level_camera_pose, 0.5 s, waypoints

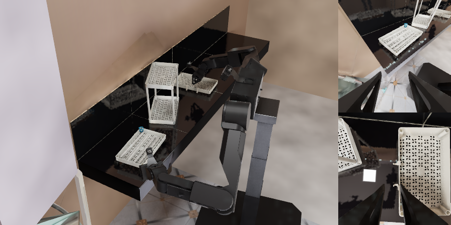R 172 1284 2242, -39 91 18, 42 0 91, 33. L -98 1229 1332, -30 54 78, 93 0 36, 59. Base. Camera 1380, 0 56 83, 100 0 0
R543821811461591518542500591033 L476807583470554578593500536059 B500500500

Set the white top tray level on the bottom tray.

R541822815463591520545499589034 L476807583470554578593500536060
